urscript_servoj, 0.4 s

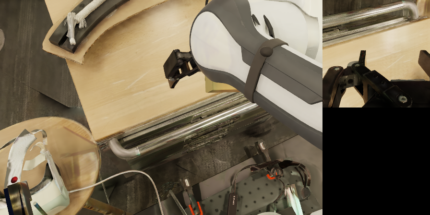R joints 4 -29 -4 -153 22 123 0, 369 69 146, -1 34 -94, 21 92 33, 78. Camera 149 226 798, 28 -12 -95, -39 -92 0
servoj([0.0677, -0.5087, -0.0754, -2.6716, 0.3797, 2.1407, -0.0082])
rq_move(25)

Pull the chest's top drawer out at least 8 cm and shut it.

servoj([0.0681, -0.5277, -0.3160, -2.7074, 0.5838, 1.9638, -0.2015])
rq_move(86)
